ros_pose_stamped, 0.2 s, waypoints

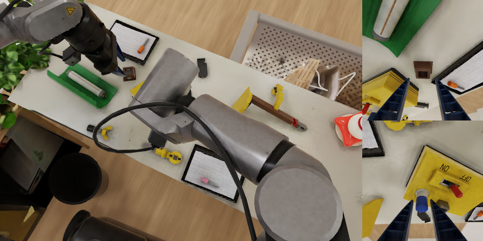R 458 -72 82, 26 -2 -96, 7 100 -1, 31. L 521 132 52, 8 -25 -96, 88 47 -5, 47. Camera 228 -157 758, 27 10 -96, 35 -94 0
right_pose: {position: {x: 0.4581, y: -0.0716, z: 0.0818}, orientation: {x: 0.032, y: 0.991, z: -0.008, w: 0.132}}
right_gripper: {position: 0.0306}
left_pose: {position: {x: 0.5208, y: 0.1321, z: 0.0522}, orientation: {x: 0.508, y: 0.851, z: -0.090, w: 0.098}}
left_gripper: {position: 0.0467}

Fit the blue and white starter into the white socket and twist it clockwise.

right_pose: {position: {x: 0.4582, y: -0.0716, z: 0.0818}, orientation: {x: 0.032, y: 0.991, z: -0.008, w: 0.133}}
right_gripper: {position: 0.0321}
left_pose: {position: {x: 0.5209, y: 0.1323, z: 0.0522}, orientation: {x: 0.507, y: 0.852, z: -0.090, w: 0.098}}
left_gripper: {position: 0.0466}
